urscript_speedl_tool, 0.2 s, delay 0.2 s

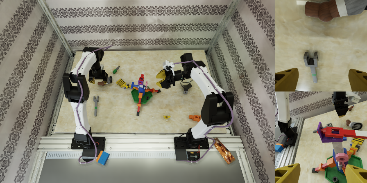R 102 716 470, -94 34 -3, 8 31 95, 57. L -276 846 546, -7 98 -16, 100 7 3, 64. Camera 966, -2 87 49, 100 2 0

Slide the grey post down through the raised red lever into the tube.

speedl(in_tool([0.000, 0.000, 0.000, 0.00, 0.00, 0.00]), a=5) # right
rq_move(99) # right
speedl(in_tool([-0.016, -0.038, 0.032, -0.07, -0.15, -0.04]), a=5) # left
rq_move(77) # left
